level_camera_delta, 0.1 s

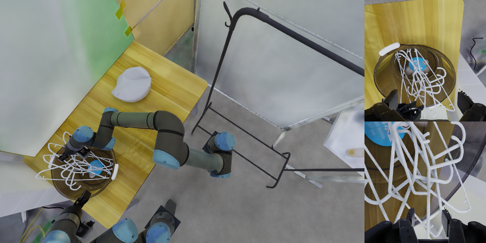R -667 1037 101, -67 68 -29, -27 -58 -77, 44. L -450 837 -113, -34 90 27, -62 0 -78, 88. Camera 1239, 0 96 28, 100 0 0

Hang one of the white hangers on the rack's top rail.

R488510496500499501483
